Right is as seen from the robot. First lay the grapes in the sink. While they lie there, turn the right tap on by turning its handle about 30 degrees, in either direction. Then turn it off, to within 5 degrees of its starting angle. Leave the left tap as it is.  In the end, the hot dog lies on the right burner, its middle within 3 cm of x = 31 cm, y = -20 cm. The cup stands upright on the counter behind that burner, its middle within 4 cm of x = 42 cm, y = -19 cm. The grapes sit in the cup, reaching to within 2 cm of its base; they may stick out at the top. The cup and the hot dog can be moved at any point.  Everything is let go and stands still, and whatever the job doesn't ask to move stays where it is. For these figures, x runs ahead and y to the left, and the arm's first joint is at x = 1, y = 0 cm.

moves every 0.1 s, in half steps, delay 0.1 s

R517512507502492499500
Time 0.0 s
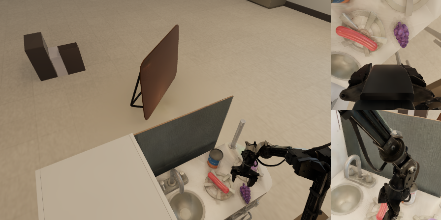C545 R572690337491596474406501533051

R532522519504484499500
R544534521504482499500
R547542526507482500500
R530526518504490499500
R521528512504492499500
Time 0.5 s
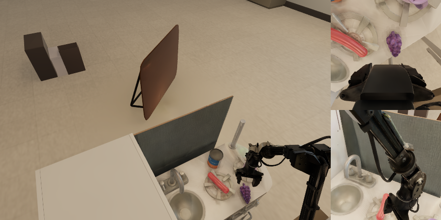C545 R580696339495596473402500520051

R519534516507486500500
R518536512504488499500
R512522511503494501500
R508518509503496501500
R507520510504496499500
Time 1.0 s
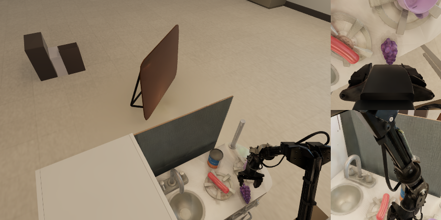C545 R584702340497596474401500511051

R506520508
R506518508504496499500
R506516508504494499500
R506516508
R504516509504496499500
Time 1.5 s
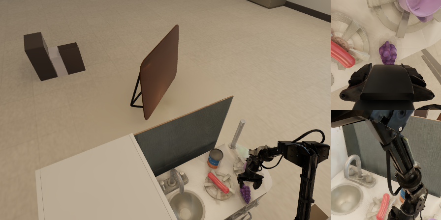C545 R585706340498596474400500508051

R504512509
R504506509
R501502509
R501502509
R501502509
R501502509
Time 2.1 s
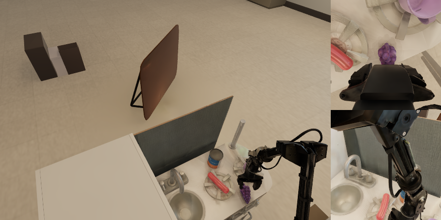C545 R585708340498597474400500507051

R502500506
hold
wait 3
R501518497
R501538494
R500550490498502501500
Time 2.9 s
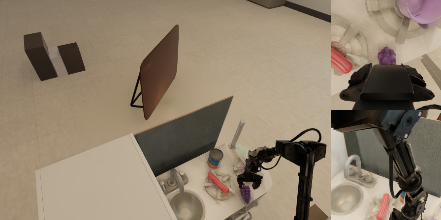C545 R585710341499597476400500507051

R501550487
R500532490
R498512494500502500460
R500502500500502500460
R499502498498502501463
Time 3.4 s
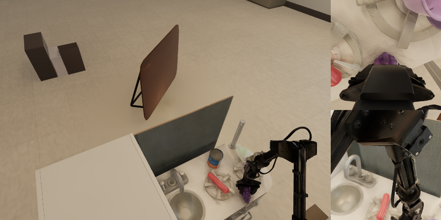C545 R586718339499597476400500506039

R498500497500502500463
R499500498500502500463
R497466499
R499432498
R499448503
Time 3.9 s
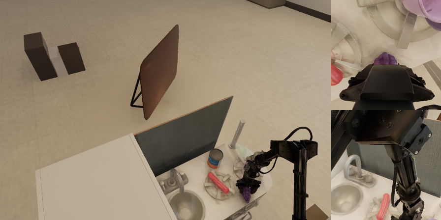C545 R586715340499597476400500506039

R498480501
R499496496
R500498493
R499498491
R499498491
R499498496
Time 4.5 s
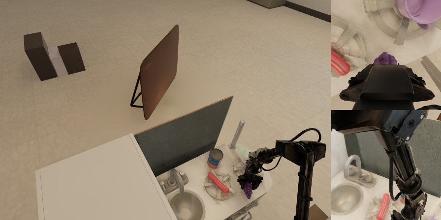C545 R586710341499598478400500506039

hold
hold
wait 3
R478490496500510500490
R459480490500522500490
R442474489500526500490
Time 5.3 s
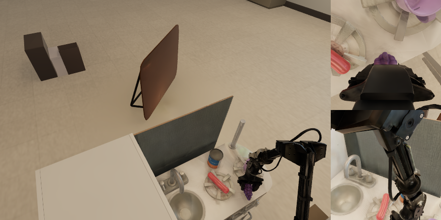C545 R585710339497597477401501513039

R428476491503526501490
R423484490503526501490
R422490489503524501490
R420494487503524501490
R421498484503524501490
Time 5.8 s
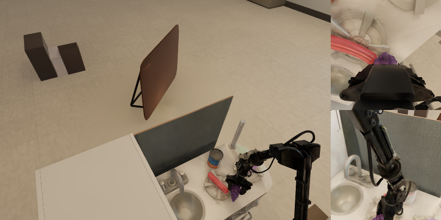C545 R569706336491597477409502541039

R422498486503526501490
R420498487503526501490
R420498487503524501490
R420498482503524501490
R420500487504524502490
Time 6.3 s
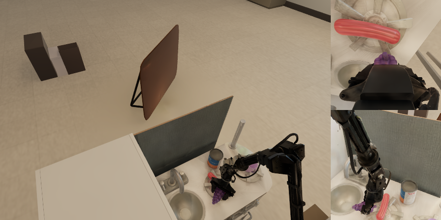C545 R551706332487597480424503564039

R420504487503524501490
R428518487503526501490
R430528490504526502490
R440544488503526501490
R446554489503524501490
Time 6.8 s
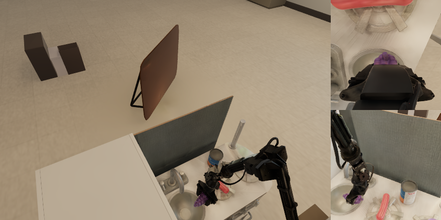C545 R535709329482597485444502583039

R456558489500518500490
R464558491500512500490
R477536494503506501490
R485532496
R483534500
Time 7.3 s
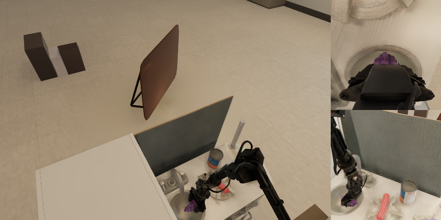C545 R527721327480597488457502590039

R486536497
R488522496
R490518500
R488520501
R489520498
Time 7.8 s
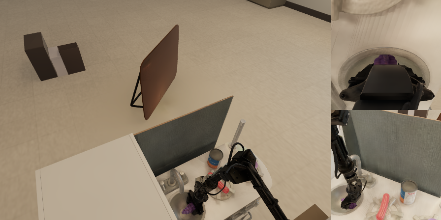C545 R526727327480597488457502590038

R487518499
R488516501
R490516500
R491518501
R494514499
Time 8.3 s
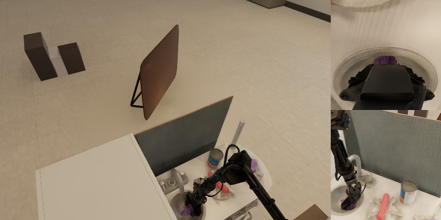C545 R524730327479597489457501590038

R496508501502498499514
R499508498501500497514
R499508498502500499511
R497502502
R494502502
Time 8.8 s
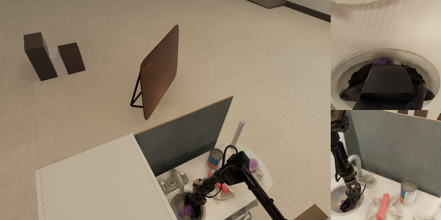C545 R525732326480597488457502590050

R494502502
R494502502
hold
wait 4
R506476501
R509454503
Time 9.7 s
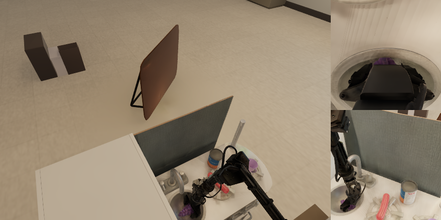C545 R524732327480597489457501590050

R512436514500496500500
R517430517502494499500
R520432525504488495500
R527434535505484494500
R522440546505480494500
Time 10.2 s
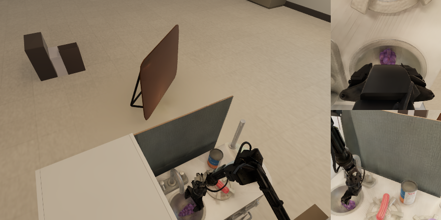C545 R526718330483598491447499585050

R521446551507478493500
R510454561507478493491
R501456568508478494491
R493462571510478493494
R491466567509476492500
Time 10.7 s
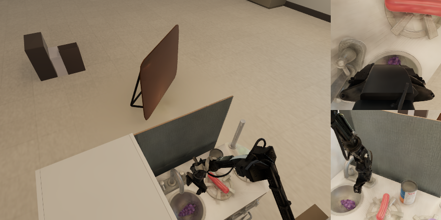C545 R528707342493599492429500570042

R480478562509476492500
R474488554509476492500
R487500531503486493500
R486510519502490496500
R485518517504488495500
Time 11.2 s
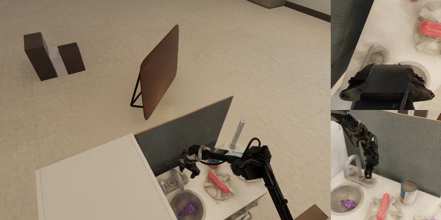C545 R522702355497600498418498557041

R487520516503490493500
R493520507499494496500
R497520502
R500516500
R498514501
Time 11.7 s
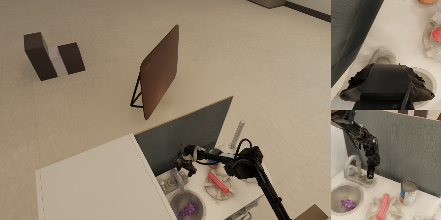C545 R519707358499600499416500554041

R501516502501498497500
R501514502
R500514500
R501508502501498497460
R502502503501498497460
